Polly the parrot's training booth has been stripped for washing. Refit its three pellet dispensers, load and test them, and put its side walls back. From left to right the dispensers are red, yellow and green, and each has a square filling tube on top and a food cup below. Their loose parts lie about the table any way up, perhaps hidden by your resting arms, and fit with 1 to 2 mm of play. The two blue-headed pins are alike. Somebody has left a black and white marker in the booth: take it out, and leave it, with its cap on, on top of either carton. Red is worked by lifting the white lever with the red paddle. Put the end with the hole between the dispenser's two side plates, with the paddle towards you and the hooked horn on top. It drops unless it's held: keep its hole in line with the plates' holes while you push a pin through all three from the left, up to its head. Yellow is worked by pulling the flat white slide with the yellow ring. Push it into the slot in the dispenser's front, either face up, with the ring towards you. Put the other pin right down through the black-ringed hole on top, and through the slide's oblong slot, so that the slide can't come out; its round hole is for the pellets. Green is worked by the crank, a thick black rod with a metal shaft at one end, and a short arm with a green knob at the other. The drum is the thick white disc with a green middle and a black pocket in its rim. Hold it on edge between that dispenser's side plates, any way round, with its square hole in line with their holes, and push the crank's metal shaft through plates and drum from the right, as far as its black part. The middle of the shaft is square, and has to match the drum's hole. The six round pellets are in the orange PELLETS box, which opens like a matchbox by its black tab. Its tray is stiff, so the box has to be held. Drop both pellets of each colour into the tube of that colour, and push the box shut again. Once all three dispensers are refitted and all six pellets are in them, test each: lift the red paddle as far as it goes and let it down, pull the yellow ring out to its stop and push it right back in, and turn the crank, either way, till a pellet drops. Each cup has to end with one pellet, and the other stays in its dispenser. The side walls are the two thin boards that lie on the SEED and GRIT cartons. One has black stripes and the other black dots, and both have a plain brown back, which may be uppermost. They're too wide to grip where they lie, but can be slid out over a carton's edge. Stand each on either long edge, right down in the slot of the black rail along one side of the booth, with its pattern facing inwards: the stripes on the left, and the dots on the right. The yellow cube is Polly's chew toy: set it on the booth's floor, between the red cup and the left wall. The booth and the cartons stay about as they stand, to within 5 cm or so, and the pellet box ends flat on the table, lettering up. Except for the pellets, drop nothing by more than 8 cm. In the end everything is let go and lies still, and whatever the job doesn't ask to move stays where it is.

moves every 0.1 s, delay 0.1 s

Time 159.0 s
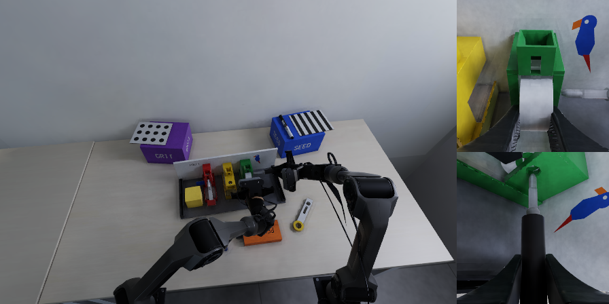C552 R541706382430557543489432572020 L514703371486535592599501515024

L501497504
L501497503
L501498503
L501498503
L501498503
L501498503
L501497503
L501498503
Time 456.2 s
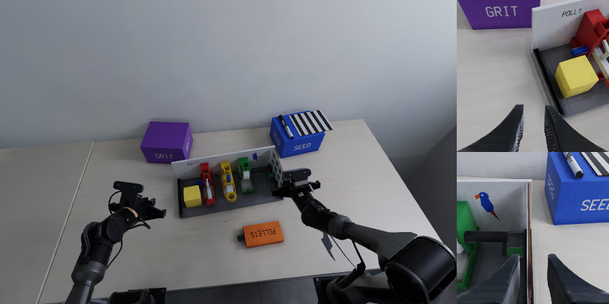C552 R549682359485546587599501516024 L432669333510571570599501484019

R522448501515504502500
R531434498519506502500
R535428495522507502500
R539426491523508499500
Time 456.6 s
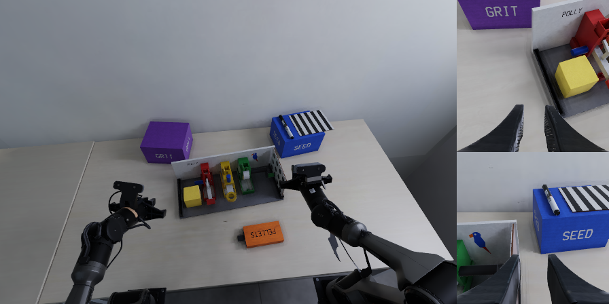C552 R558664360490528595600504509024 L432669333510571570599501484019

R541425488524509495500
R543436495520510482500
R545447504517511472500
R541466514510511463500
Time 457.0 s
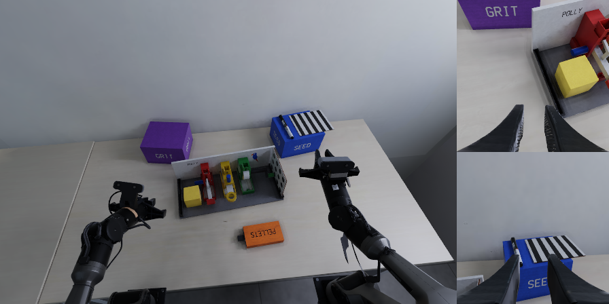C552 R573643360505505600599491495024 L432669333510571570599501484019

R535479520506510460500
R531491524501509457500
R530497525498509457500
R530499525497508457500
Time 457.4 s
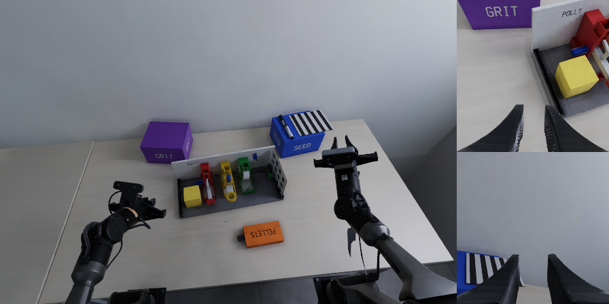C552 R586638367517494598585450482024 L432669333510571570599501484019

R530501525496507457500
R530509530494505457500
R530516535493504457500
R527527548491501462500
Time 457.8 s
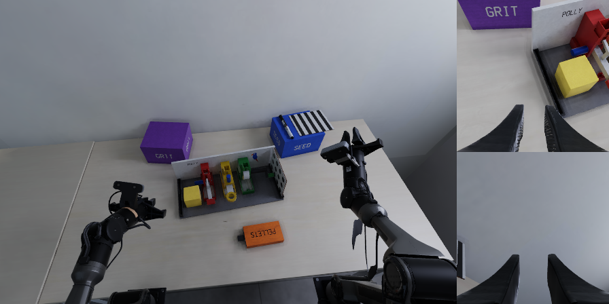C552 R597641377521489597551416480024 L432669333510571570599501484019

R523534557491499466500
R517543561491496474500
R513549560491495479500
R511556555492494484500
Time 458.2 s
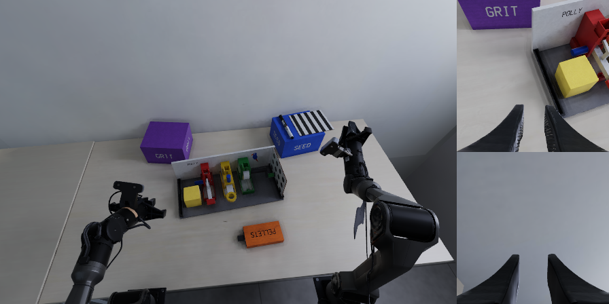C552 R603655397515492599522403489024 L432669333510571570599501484019

R510560550492494486500
R509561542493495488500
R508560536494495488500
R506550526495495490500
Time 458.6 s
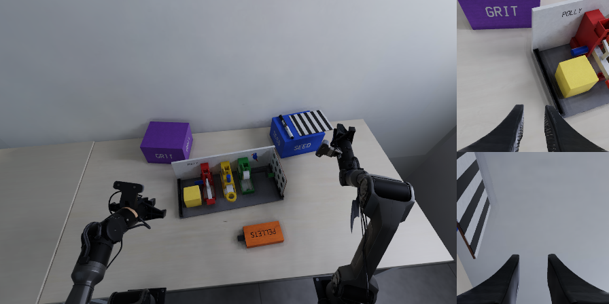C552 R606677413508498600509400498024 L432669333510571570599501484019

R505541519496496492500
R503526512497497495500
R502516508499498496500
R501506504499498498500
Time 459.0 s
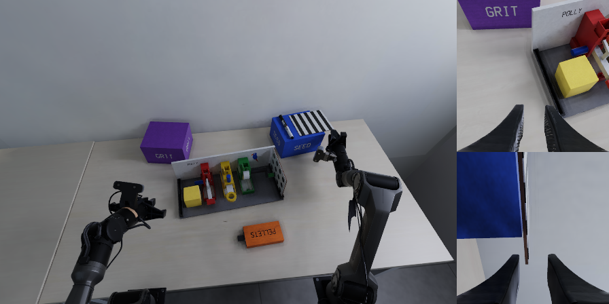C552 R607689417505502600503400501024 L432669333510571570599501484019

R501501502
R501498501
R501498501
R501499501
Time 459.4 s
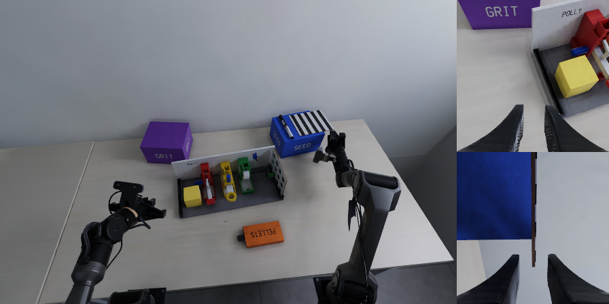C552 R606690418504501600502400501024 L432669333510571570599501484019

R501499501
R501499501
R502499501
hold
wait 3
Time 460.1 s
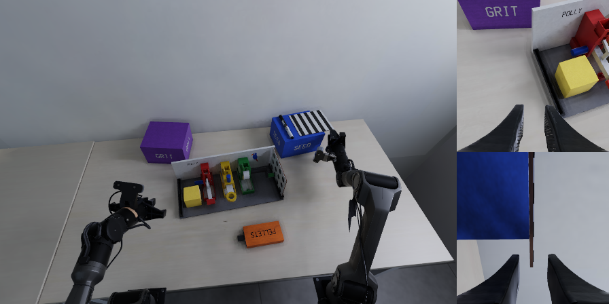C552 R607689418504501600502400501024 L432669333510571570599501484019

hold
hold
hold
hold
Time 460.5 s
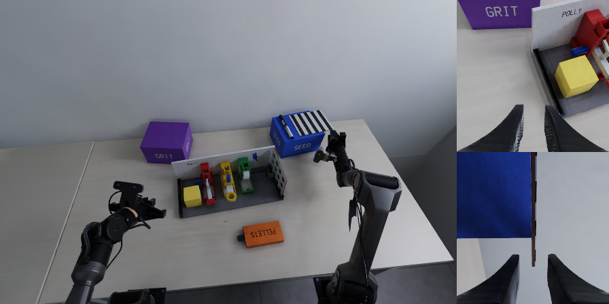C552 R607690418504502600502400502024 L432669333510571570599501484019

hold
hold
R500498506
R500498512
R500499515
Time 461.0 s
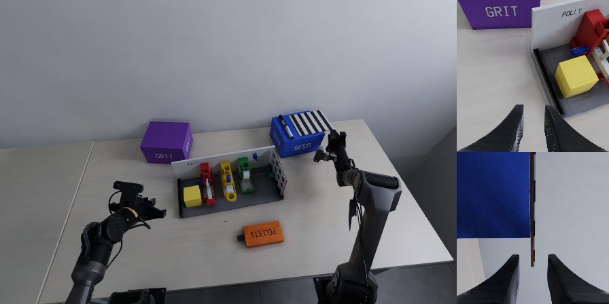C552 R607688420504501600501400501024 L432669333510571570599501484019

R499503514
R499505512
R497505511
R496505510
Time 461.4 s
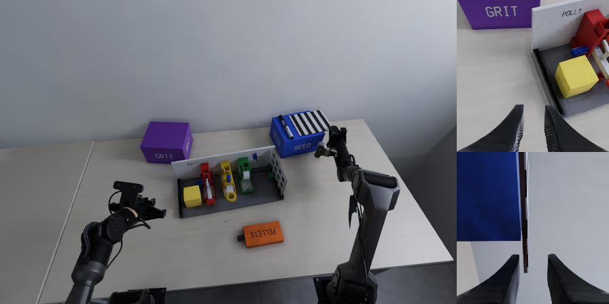C552 R609688424505501600501400501024 L432669333510571570599501484019

R495505509
R495505508
R495504508
R495504506
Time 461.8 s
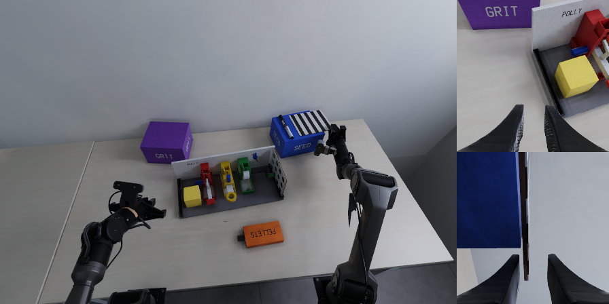C552 R609688426505501600501400501024 L432669333510571570599501484019

R494504504
R494505502
R494505502
R494504502
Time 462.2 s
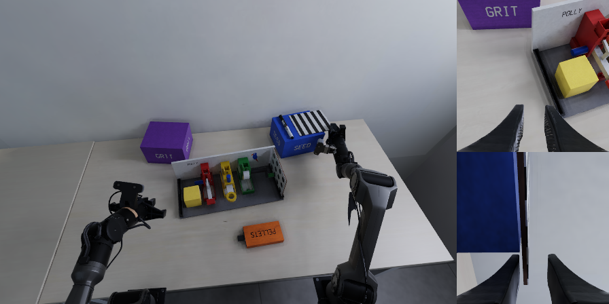C552 R609689427504502600501400502024 L432669333511571570599501484019

R494504501
R494504501
R495504501
R495504501
R495504501
R495504501
R495504501
R495503501
R497502501
R498501500
hold
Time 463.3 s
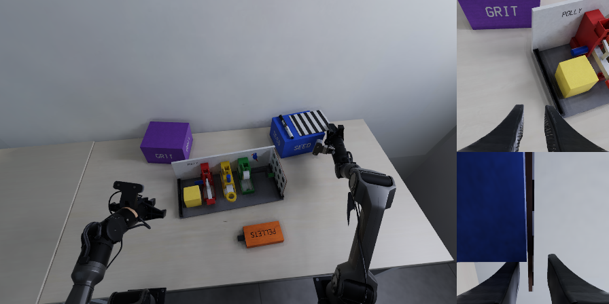C552 R608689427504502600501400502024 L432669333511571570599501484019

hold
R500500500501500500475
R500501500501500500475
R500500500501500500490
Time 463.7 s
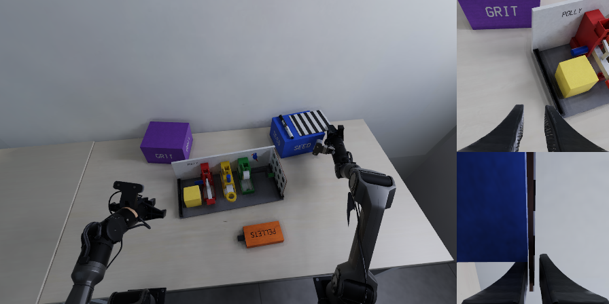C552 R608690427504502600502400502004 L432669333511571570599501484019

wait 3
R500493500
R500487500
R500479500
R500471500
R499468499
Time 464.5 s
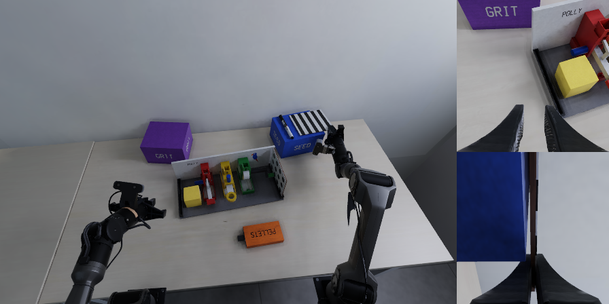C552 R608687427504503600502400503004 L432669333511571570599501484019

R499470499
R499479499
R499487499
R499491499
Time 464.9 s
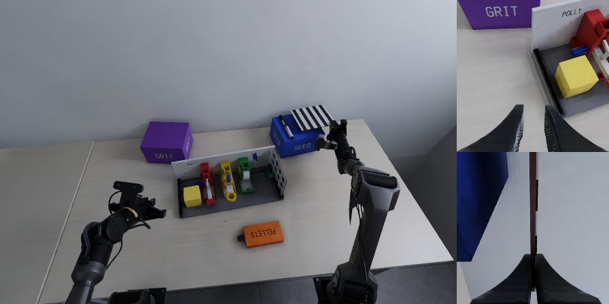C552 R608682427504502600501400502004 L432669333511571570599501484019

R499492499
R499493499
R499496499
R499498500
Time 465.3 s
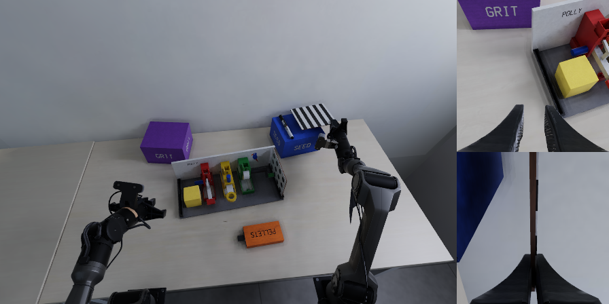C552 R608680427504502600501400502004 L432669333511571570599501484019

R499498500
hold
hold
hold
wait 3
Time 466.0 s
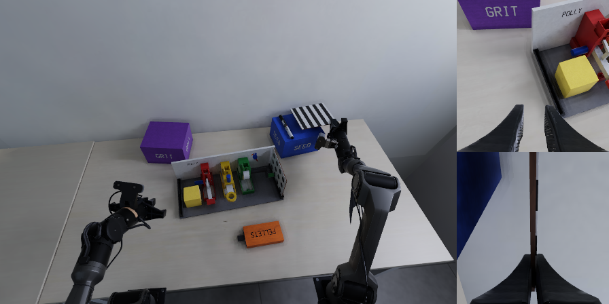C552 R608680427504501600502400501004 L432669333511571570599501484019

hold
R492500492498498501497
R484499485496496503497
R469498471494491505497 L507498500497499496500
R457497462492488507497 L514496501494497491500
R447496452490485509497 L527493503487494483500
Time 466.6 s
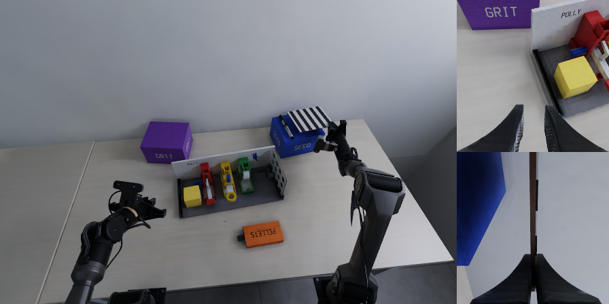C552 R600679419496508600506401508004 L434668333512570570599497485019

R441494448490483511497 L537493504482492477500
R439494445489482512497 L545492504478490472500
R439495444488482512497 L550492503475488469500
R439497443488482512497 L553491503474488467505
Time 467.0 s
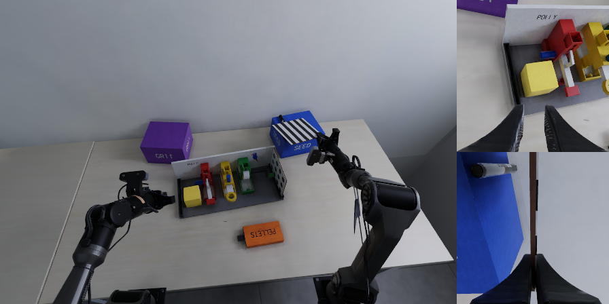C552 R581675400475518595515404522004 L446664336528577557594467498019

R439498443487482511497 L554489503474488466505
R440498443487482511497 L554489504475488466505
R440498443487482511497 L555488504475488466500
R440499443487483512497 L555487504475488467500
